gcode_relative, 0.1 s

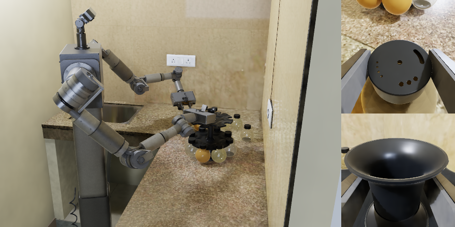R 652 60 250, 73 66 -16, 67 -74 0, 38. L 589 416 135, 13 -85 -51, -99 -14 0, 41. Camera 178 -1766 933, 13 93 -34, 99 -14 0

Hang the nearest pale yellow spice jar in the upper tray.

T1 G91 G1 X0.0 Y0.0 Z0.0 A0.0 B0.0 C0.0 S33.8
T2 G91 G1 X0.0 Y-0.2 Z5.6 A0.0 B0.0 C0.0 S37.5
